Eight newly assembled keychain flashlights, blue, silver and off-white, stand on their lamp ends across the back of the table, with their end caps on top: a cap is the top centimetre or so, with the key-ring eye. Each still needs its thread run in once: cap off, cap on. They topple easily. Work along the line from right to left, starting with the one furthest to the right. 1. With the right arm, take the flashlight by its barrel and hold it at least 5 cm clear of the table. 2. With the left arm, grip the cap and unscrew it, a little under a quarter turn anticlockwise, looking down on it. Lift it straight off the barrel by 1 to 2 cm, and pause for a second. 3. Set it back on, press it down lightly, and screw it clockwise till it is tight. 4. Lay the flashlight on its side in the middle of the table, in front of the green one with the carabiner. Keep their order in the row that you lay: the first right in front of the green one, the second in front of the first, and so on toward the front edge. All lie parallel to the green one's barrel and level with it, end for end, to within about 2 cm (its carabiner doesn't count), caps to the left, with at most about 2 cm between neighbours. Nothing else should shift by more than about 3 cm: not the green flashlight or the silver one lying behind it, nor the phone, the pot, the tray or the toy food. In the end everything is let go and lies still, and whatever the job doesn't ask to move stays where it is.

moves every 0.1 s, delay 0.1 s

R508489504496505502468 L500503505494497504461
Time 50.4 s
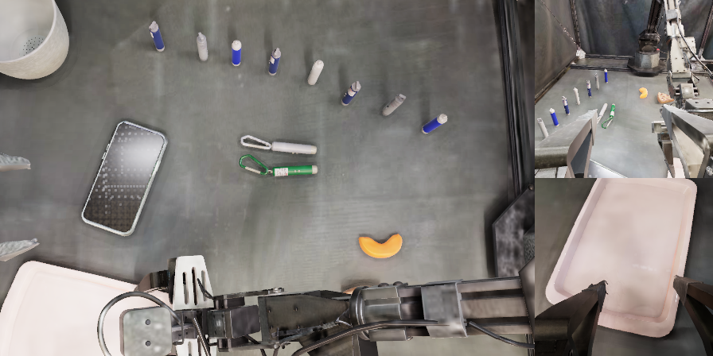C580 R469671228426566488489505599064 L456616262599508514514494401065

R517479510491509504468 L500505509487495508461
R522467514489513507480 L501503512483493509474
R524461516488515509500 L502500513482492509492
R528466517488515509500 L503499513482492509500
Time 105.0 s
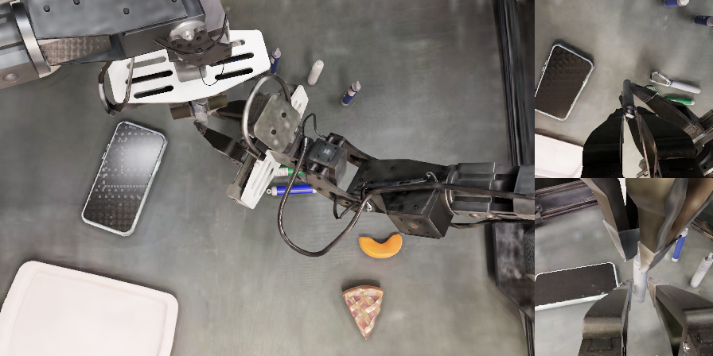C580 R489653293416536541543499590012 L491644292502600499597498525010

L500500502501503501490
L500499502
L500499502
L500500502
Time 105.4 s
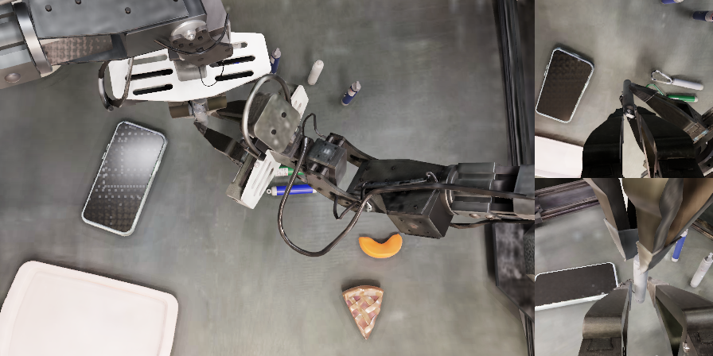C580 R489653293416536541543499590011 L491644292502600499598498521010

L500500502
L500499502
L500499502
L500500502
L500499502
L500499502501501500516
L500499502501501500516
L500500502501501500513
R501503499 L501497502
R501503499 L501497502
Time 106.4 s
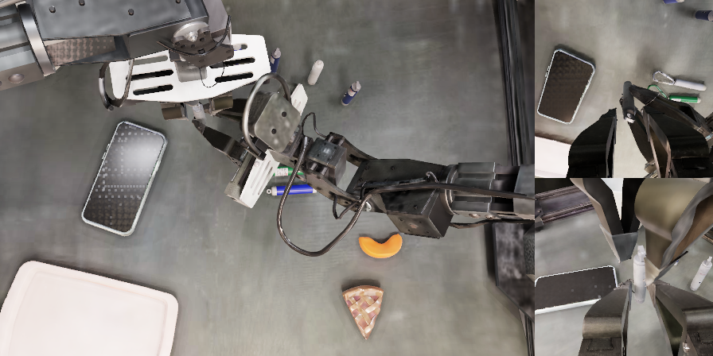C580 R489652293416535541544499590011 L490645292501600499598499520025

R501503500 L501497501
R501502499 L502497500
R501502500 L501490501
L500481501
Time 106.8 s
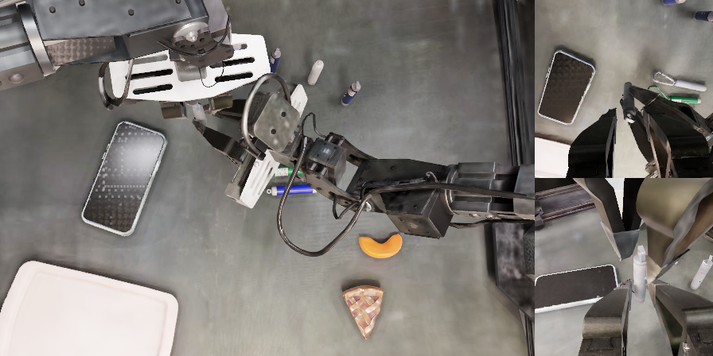C580 R489652293416535541543499590011 L490645292501600499598500520025

L490473501501498499500
L479468501501495499500
L482472502501495498500
R507503495498497495490 L474481502501495499500
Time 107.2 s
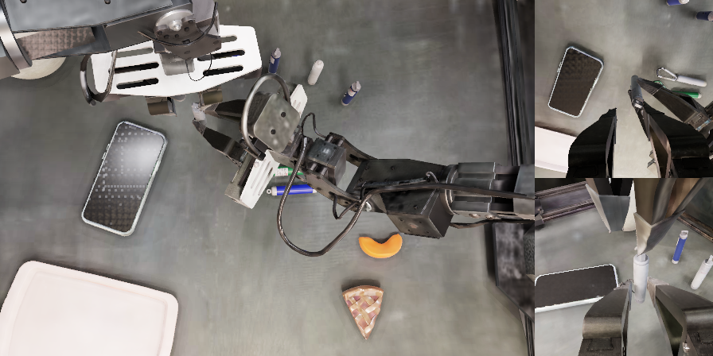C580 R489652293416535541543499590011 L487639292500600500598500521025

R512505491495495491490 L465489502500494500500
R515505489494494489490 L463489502500493500500
R517508488493494487490 L461490503501493500500
R518509487493494486490 L460490502501493500500
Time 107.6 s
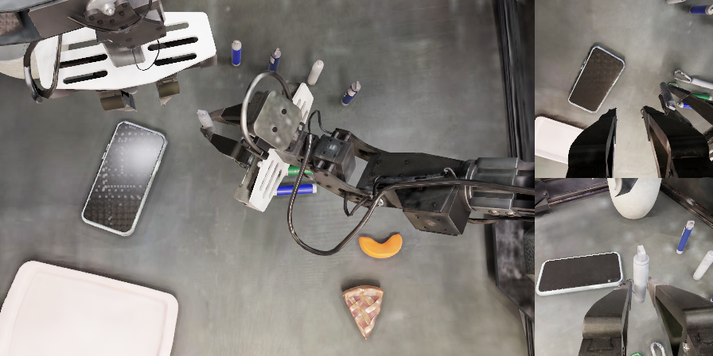C580 R492653290417545534538500593011 L475635292499600500596501527025

R518509487494494487490 L462491502500493500500
R519510487494494487490 L461493502500493501500
R519510486495494486490 L459493502500493501500
R518510487495494486490 L462493502500493501500
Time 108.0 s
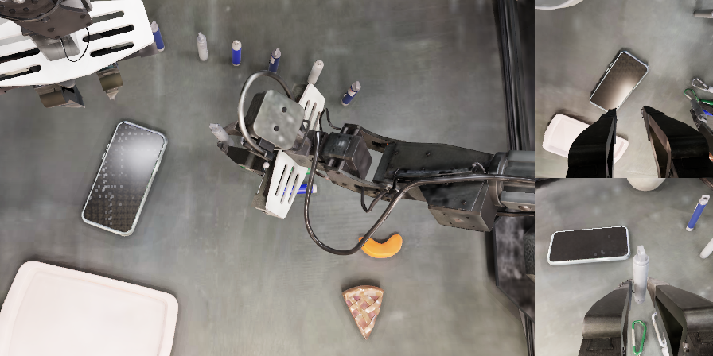C580 R497655286423559524531501595011 L462632292499600500594501533025

R520510486495494484490 L476497501500495500500
R521509485494492482490 L489499500
R521507484494492480490 L496501500
R520506483494492480490
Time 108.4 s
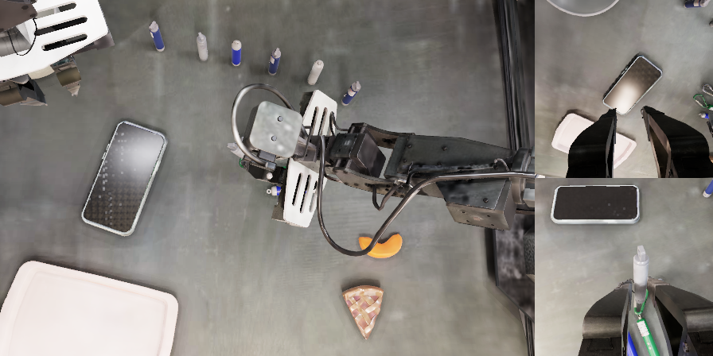C580 R505658281436575514522501597011 L455630292498600500593501537025

R520506483496492480490
R520506484496492480490
R518505483497492479490
R518506481497491479490
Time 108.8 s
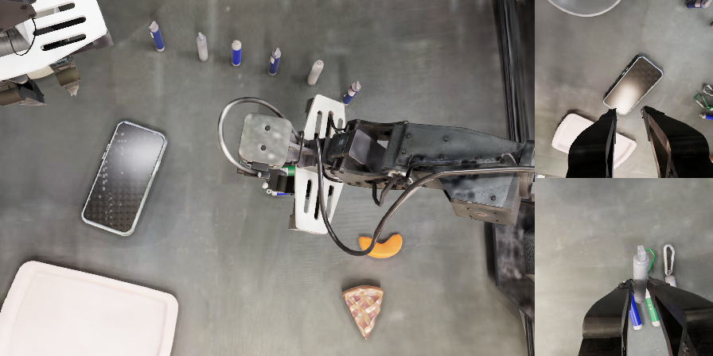C580 R513660276456589505514501599011 L454630292498600500593502537025

R517508480498491478490
R517511480498491477490
R516514482498492477490
R516515483499492477490
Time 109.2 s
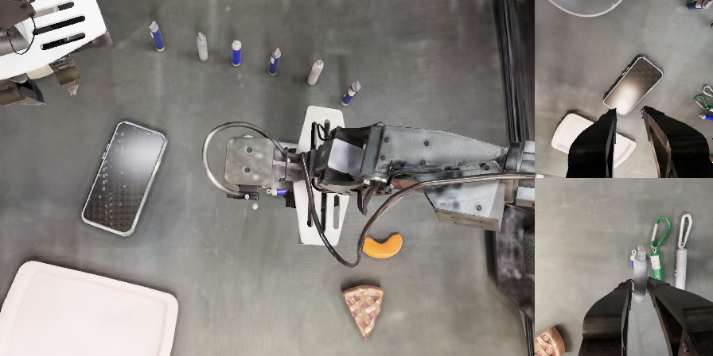C580 R519661271479598500505501600011 L454630292498600500593502538025

R513517486499493477490
R511519488500493477490
R508520490500494476490
R507521490500494477490
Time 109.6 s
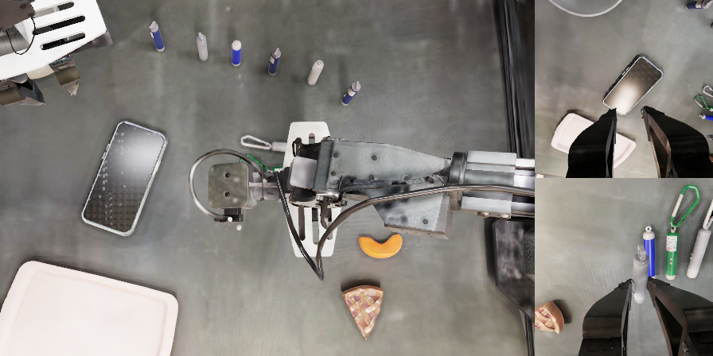C580 R524666268505600499497501600011 L454630292498600500593502538025

R504515492500496484490
R503514494501497487490
R501513495501498488490
R501514494501498488490
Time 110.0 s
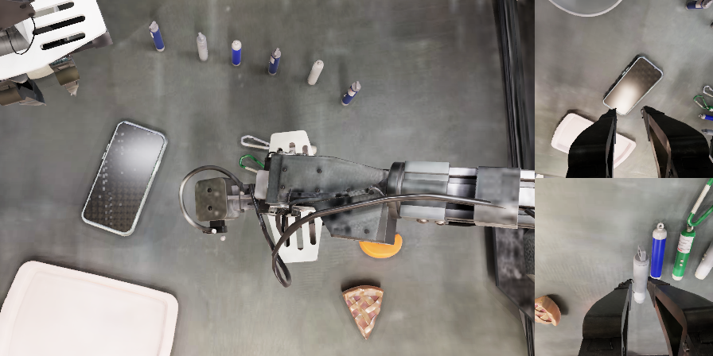C580 R525670268524597501493501600011 L454630292498600500593502538025

R501512495500498490490
R501512495500498493490
R501512495500498496490
R500512494
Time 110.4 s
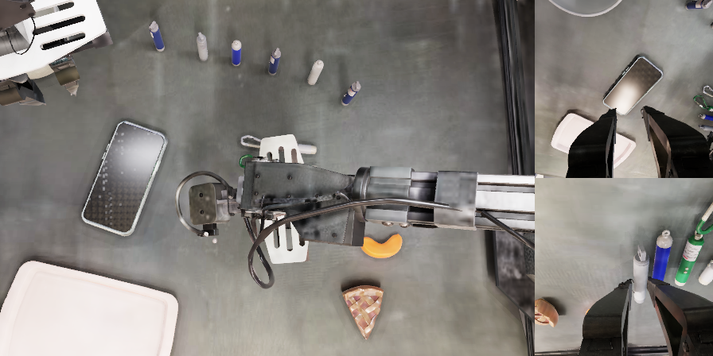C580 R525674268533595502493501600011 L454630292498600500593502538025

R501510494
R501508495
R501505495
R502505495
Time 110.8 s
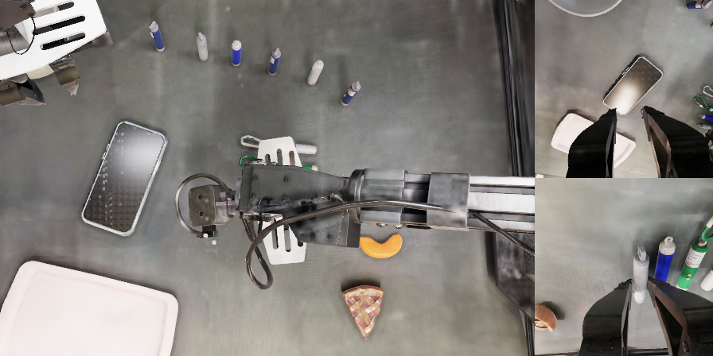C580 R525675268533594502492500600011 L454630292498600500593502538025

R502505495
R502505494
R502503496
R501502497
R501502498
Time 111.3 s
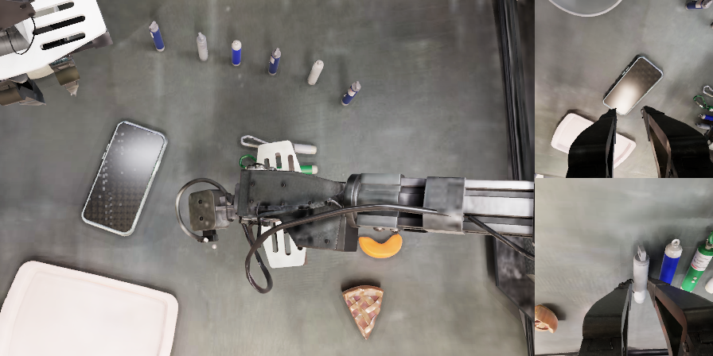C580 R525676267534594502491501600011 L454630292498600500593502538025

hold
hold
hold
hold
R500500500500500500514
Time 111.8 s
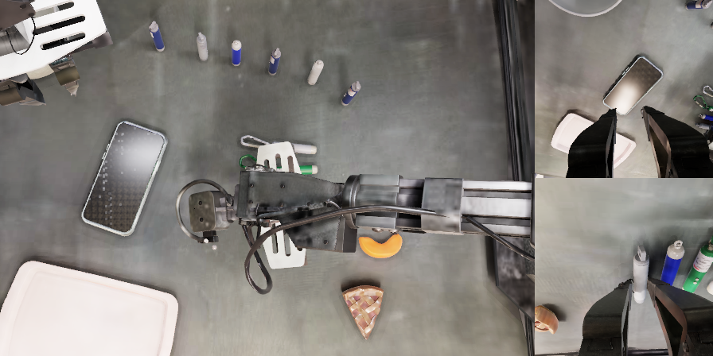C580 R525677266534594502491501600011 L454630292498600500593502538025

R500501500500500500507
R500491500500501506505
R500480500501501512500
R498473502502502519500
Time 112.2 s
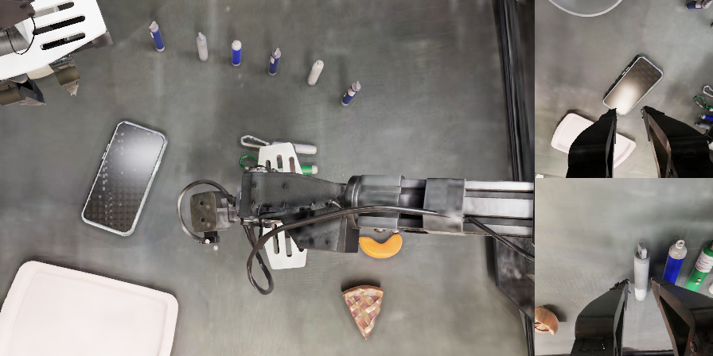C580 R526676266532595502491501600019 L454630292498600500593502538025

R498474503502502523500
R501479505502503524500
R502481508502504524500
R505483511502506523500
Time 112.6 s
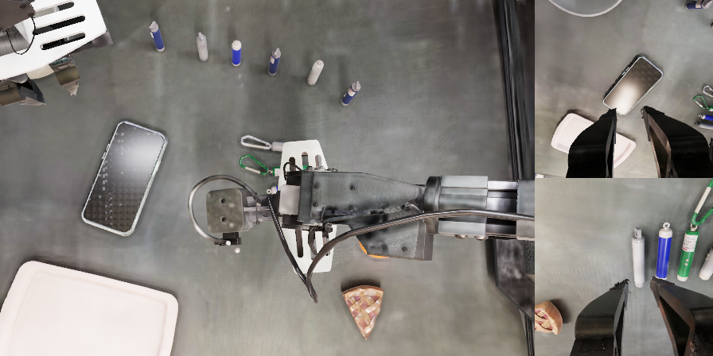C580 R525669266507600504493497600019 L454630292498600500593502538025

R506485514502507523500
R508489517502508523500
R510492519502508523500
R511495520503509523500
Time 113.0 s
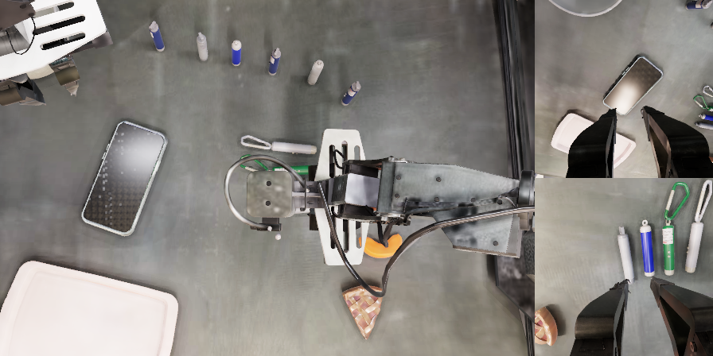C580 R527665269480598506501494600019 L454630292498600500593502538025

R512497521503510522500
R511498521503510522500
R513500521503510522500
R514501522504511521500
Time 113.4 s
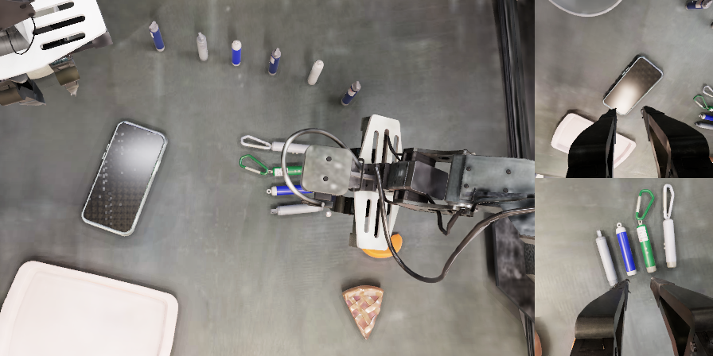C580 R531664275456589512513493599019 L454630292498600500593502538025

R514501522505511521500
R515501523505511520500
R516501524505511520500
R518501525505512520500
